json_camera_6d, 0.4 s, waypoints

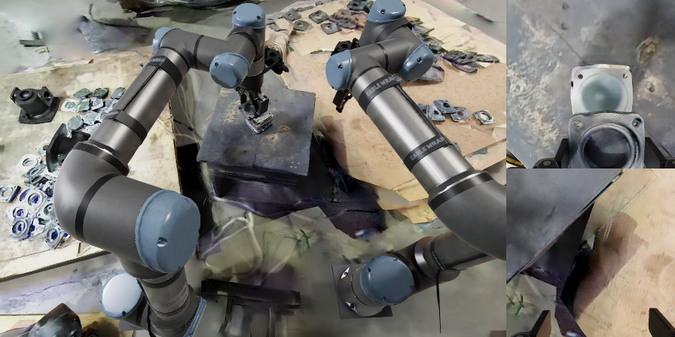R 302 -204 923, 0 49 87, 79 -53 30, 87. L -8 -189 919, 0 49 87, 61 69 -39, 68. Camera 1011, 0 -49 -87
{"right": {"position": [0.302, -0.204, 0.923], "rotation": [-0.612, -0.689, 0.390, 0.791, -0.532, 0.303], "gripper": 0.087}, "left": {"position": [-0.008, -0.189, 0.919], "rotation": [0.793, -0.532, 0.296, 0.609, 0.692, -0.389], "gripper": 0.068}}

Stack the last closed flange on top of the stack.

{"right": {"position": [0.302, -0.204, 0.923], "rotation": [-0.612, -0.688, 0.390, 0.791, -0.532, 0.302], "gripper": 0.088}, "left": {"position": [0.004, -0.196, 0.927], "rotation": [0.793, -0.532, 0.297, 0.609, 0.691, -0.388], "gripper": 0.053}}
